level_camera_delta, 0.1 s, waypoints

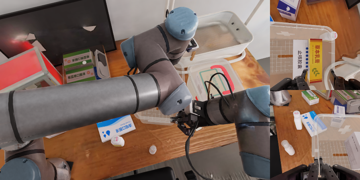R 118 600 173, -52 85 12, 13 -6 99, 4. L 102 568 392, 2 97 26, 10 -26 96, 54. Camera 747, -5 89 45, 100 5 0

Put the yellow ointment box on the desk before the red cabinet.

R500498500500500501496 L500500500500500500501
